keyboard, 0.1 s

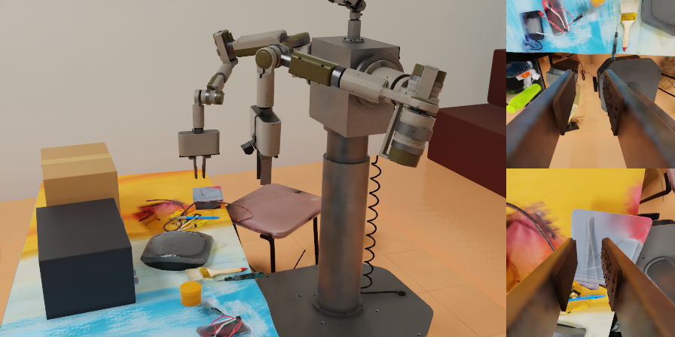R -200 785 2085, -1 100 0, 97 1 26, 22. L 27 532 1398, -1 100 4, -24 -4 97, 26. Camera 894, 0 34 94, 100 0 0

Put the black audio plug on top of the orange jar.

L> a14 f16 s4 e3
